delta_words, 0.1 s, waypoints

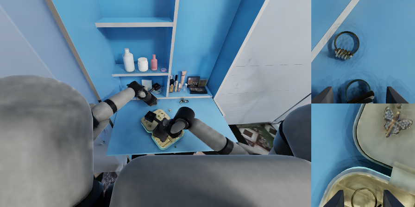R 7 527 292, -39 88 25, 54 0 84, 29. L -11 544 542, 44 83 35, 62 0 -78, 37. Base. Camera 563, 0 72 70, 100 0 0

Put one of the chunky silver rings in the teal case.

R up 1 tipaway 1 L right 1 down 3 away 1 tipaway 0 open 1 B499500500
